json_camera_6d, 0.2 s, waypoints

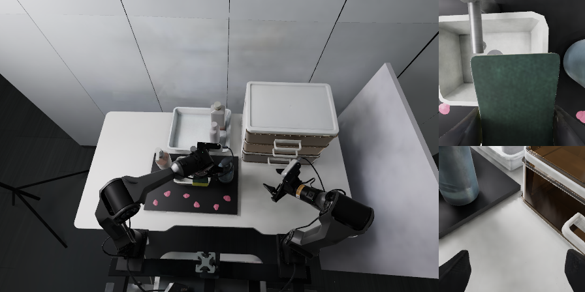R 218 134 995, -60 -24 76, 68 -66 33, 81. L -72 102 960, -9 27 96, 99 9 6, 56. Camera 1047, -1 -46 -89
{"right": {"position": [0.218, 0.134, 0.995], "rotation": [-0.426, -0.711, -0.560, 0.677, -0.661, 0.325], "gripper": 0.081}, "left": {"position": [-0.072, 0.102, 0.960], "rotation": [0.065, -0.960, 0.272, 0.994, 0.086, 0.065], "gripper": 0.056}}

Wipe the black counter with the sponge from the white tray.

{"right": {"position": [0.218, 0.134, 0.995], "rotation": [-0.425, -0.711, -0.560, 0.677, -0.660, 0.325], "gripper": 0.082}, "left": {"position": [-0.055, 0.136, 0.955], "rotation": [0.053, -0.965, 0.256, 0.996, 0.069, 0.054], "gripper": 0.046}}
